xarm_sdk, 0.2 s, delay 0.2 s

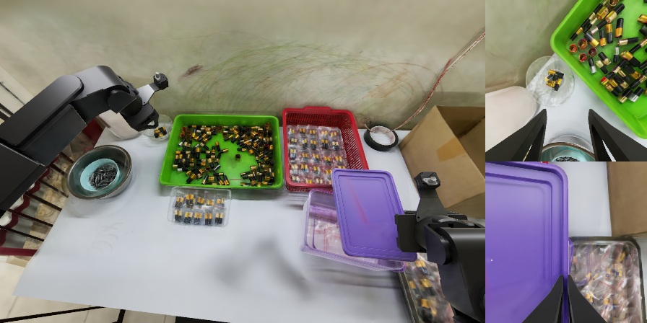R 337 -324 132, 44 -24 -86, -6 -97 24, 5. L 619 284 135, 33 -6 -94, -73 -65 -21, 44. Base. Camera 217 23 593, 50 1 -86, 0 -100 0
right.set_servo_cartesian([337.0, -324.0, 132.4, 164.3, -26.3, 3.5])
right.set_gripper_position(40)
left.set_servo_cartesian([618.5, 284.3, 135.4, -167.3, -15.2, -51.5])
left.set_gripper_position(378)
base.move(0.0, 0.0, 0.0)

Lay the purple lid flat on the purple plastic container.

right.set_servo_cartesian([313.3, -297.4, 125.7, 166.5, -27.3, 2.8])
right.set_gripper_position(0)
left.set_gripper_position(385)
